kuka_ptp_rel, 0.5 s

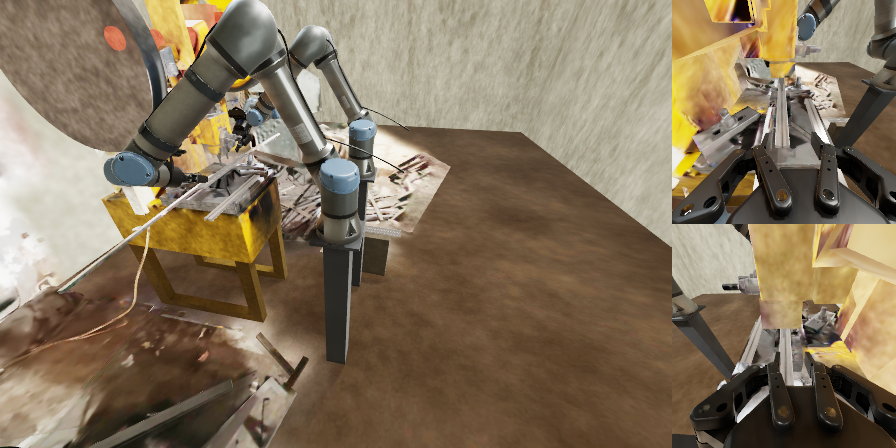R joints -89 -122 -105 -44 152 269, 592 -141 113, -2 88 -47, 100 1 0, 39. L joints -62 -117 -104 -92 38 -222, 562 166 104, 1 -89 -46, -100 -1 0, 65. Camera -141 956 527, 17 -81 -57, -98 -21 0

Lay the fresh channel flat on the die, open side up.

R: GRIP(39.9)
L: PTP_REL {A1 0.08, A2 0.12, A3 -0.01, A4 0.00, A5 0.03, A6 0.00}
L: GRIP(64.2)
